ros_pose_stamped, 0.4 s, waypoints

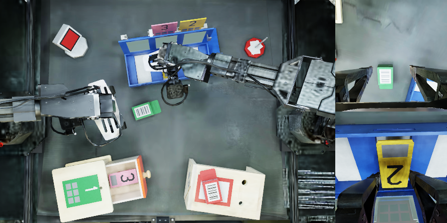R 203 -17 35, 17 3 -99, -15 99 1, 44. L 35 134 103, 0 0 -100, 95 31 0, 63. Camera -1 1 853, 5 -2 -100, 0 -100 2
right_pose: {position: {x: 0.2030, y: -0.0169, z: 0.0352}, orientation: {x: -0.076, y: 0.993, z: 0.011, w: 0.084}}
right_gripper: {position: 0.0437}
left_pose: {position: {x: 0.0350, y: 0.1339, z: 0.1034}, orientation: {x: -0.589, y: -0.808, z: 0.000, w: 0.002}}
left_gripper: {position: 0.0629}

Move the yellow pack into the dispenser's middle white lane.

right_pose: {position: {x: 0.2025, y: -0.0187, z: 0.0253}, orientation: {x: -0.072, y: 0.994, z: 0.006, w: 0.083}}
right_gripper: {position: 0.0384}
left_pose: {position: {x: 0.0353, y: 0.1342, z: 0.1033}, orientation: {x: -0.592, y: -0.806, z: -0.002, w: 0.008}}
left_gripper: {position: 0.0630}
